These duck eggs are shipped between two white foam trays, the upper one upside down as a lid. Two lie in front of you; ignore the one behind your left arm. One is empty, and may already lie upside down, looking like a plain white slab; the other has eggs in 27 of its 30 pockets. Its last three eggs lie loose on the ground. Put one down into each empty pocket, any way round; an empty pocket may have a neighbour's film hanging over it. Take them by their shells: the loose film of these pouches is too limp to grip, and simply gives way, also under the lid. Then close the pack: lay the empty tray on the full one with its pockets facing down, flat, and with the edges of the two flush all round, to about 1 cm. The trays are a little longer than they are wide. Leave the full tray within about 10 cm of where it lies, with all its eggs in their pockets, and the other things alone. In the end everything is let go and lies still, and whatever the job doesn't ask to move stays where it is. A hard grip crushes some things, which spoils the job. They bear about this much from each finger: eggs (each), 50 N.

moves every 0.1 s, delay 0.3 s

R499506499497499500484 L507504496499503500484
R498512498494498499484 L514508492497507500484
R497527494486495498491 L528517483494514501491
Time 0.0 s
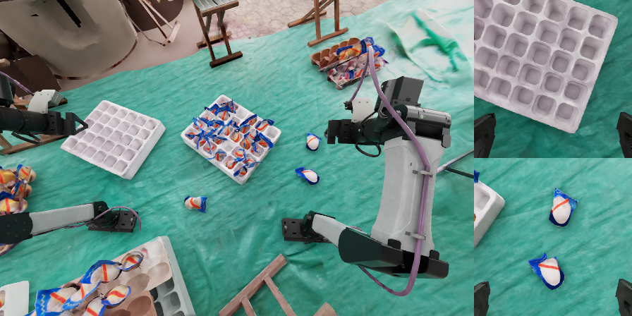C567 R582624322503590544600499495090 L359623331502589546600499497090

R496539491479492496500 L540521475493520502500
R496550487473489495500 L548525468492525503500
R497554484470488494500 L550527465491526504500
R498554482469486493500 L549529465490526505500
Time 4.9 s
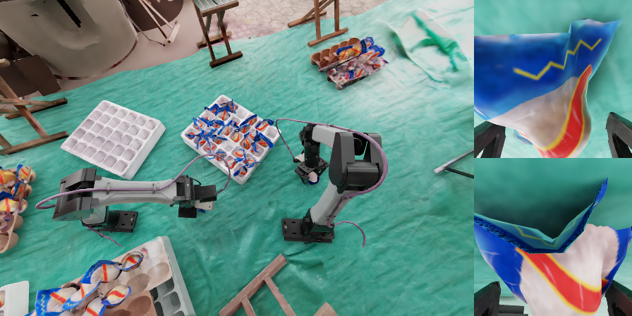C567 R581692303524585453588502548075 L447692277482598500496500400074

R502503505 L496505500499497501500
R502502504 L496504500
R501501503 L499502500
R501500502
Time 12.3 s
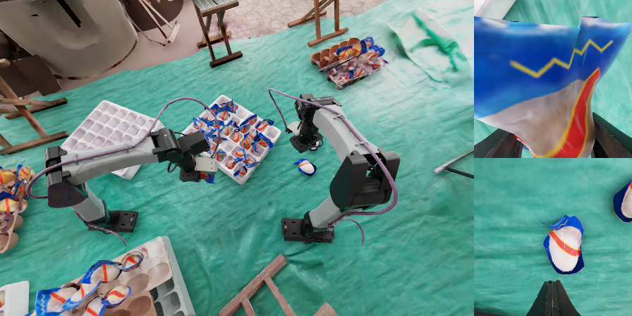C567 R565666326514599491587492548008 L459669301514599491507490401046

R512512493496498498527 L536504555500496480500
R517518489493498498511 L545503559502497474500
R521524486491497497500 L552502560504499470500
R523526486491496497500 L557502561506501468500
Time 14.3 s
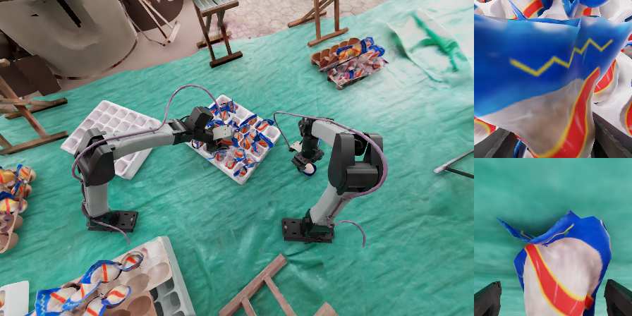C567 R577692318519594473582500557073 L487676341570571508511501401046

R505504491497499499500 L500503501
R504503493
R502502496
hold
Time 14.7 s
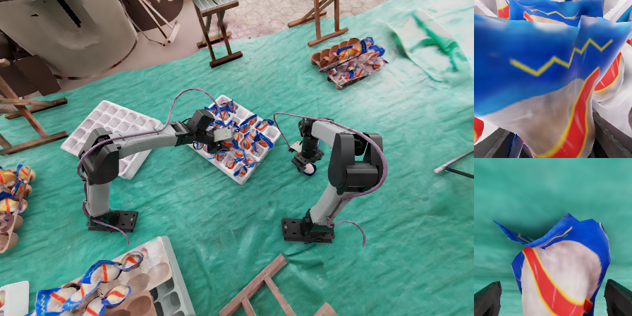C567 R577693317519594473582500557073 L488680341570571506510499400046

hold
hold
R500500500500500500495 L500500499500500500528
R500500500500500500495 L500500499500500500528
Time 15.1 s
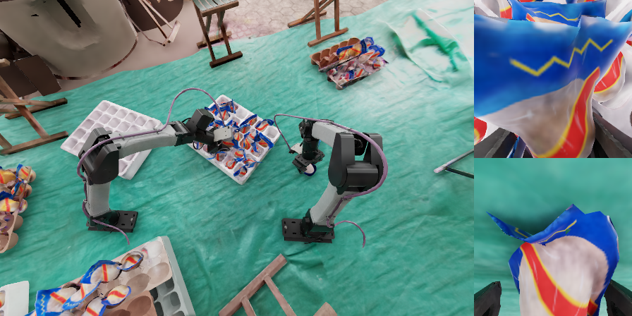C567 R578693316520594471582500558073 L488680341570571507510499401046

R500500500500500500492 L499501500500500501517
R500500500500500500492 L498502505502498502500
R500500500500500500492 L498503505502498502500
R500500500500500500492 L498503506502498502500
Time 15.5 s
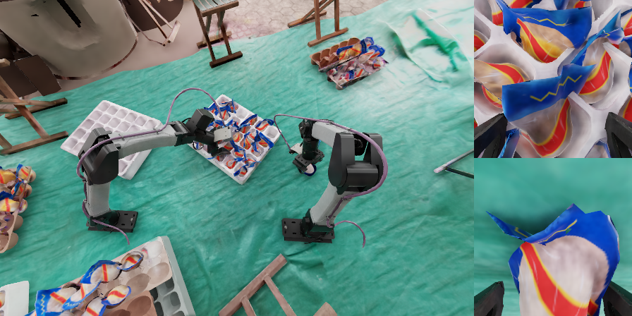C567 R578693316520594471581500558068 L488679340572570503508497400072

R500500500500500500492 L498503506502498502500
R500500500500500500492 L498503506502498502500
R500500500500500500492 L498503506502498502500
R500500500500500500492 L498503506502498502500
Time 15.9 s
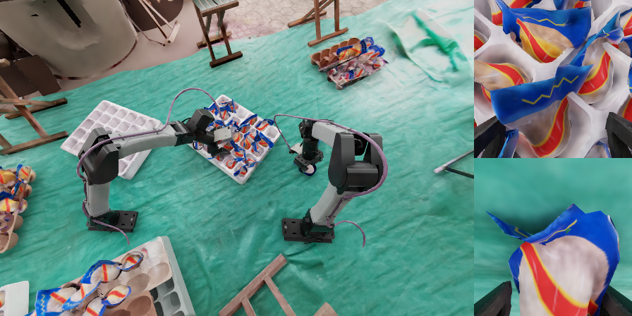C567 R578693316520594471581500558057 L488679340572570503508497400073

R500500500500500500492 L498503506503498502500
R500500500500500500492 L498503506503498502500
R500500500500500500492 L498503506502498502500
R499500499500501500492 L498503506502498502500
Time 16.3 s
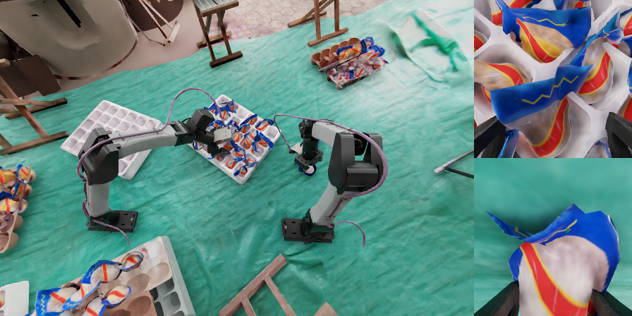C567 R578693316520594471581500558045 L488679340572570503508497400073

R499500499500501501492 L498503506503498502500
R499500499500501501495 L498503506503498502500
R499500499500501501506 L498503506503498502500
L496498506502498502500
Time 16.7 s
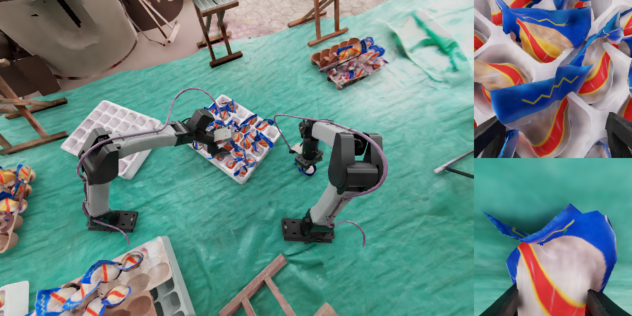C567 R578693316521594472581500558040 L488679340572570503508497400073

L494493506502498502500
L491481505502498502500
L487468505503498502500
L485459504503498502500
L484451504503498502500
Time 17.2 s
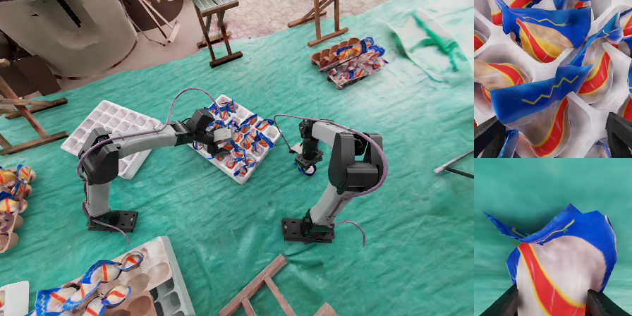C567 R578693316521594472581500558040 L488679340572570503508496400073

L488449504504499500500
L491452502505499500500
L492461501505500500500
L493469500504500500500
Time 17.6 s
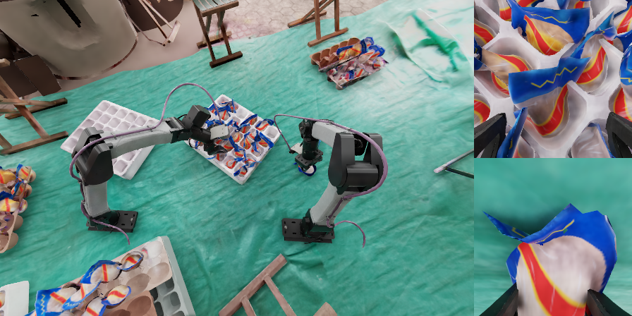C567 R578693316521594472581500558040 L485674340570571503510495401073

L495474502504500500500
L497476503504500500500
L498475503505500499500
L499475503505500499500
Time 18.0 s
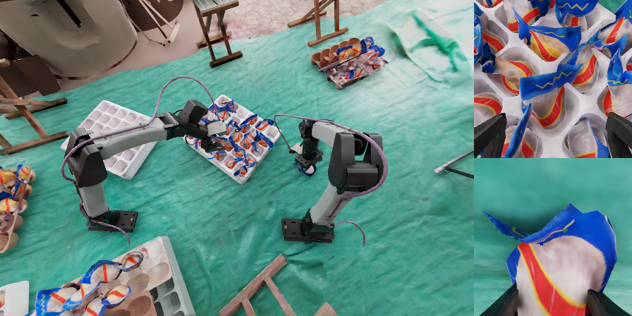C567 R578693316521594472581500558040 L483668340570572503510495401073

L498477503505500499500
L499478503505500499500
L499483503504500499500
L499492502
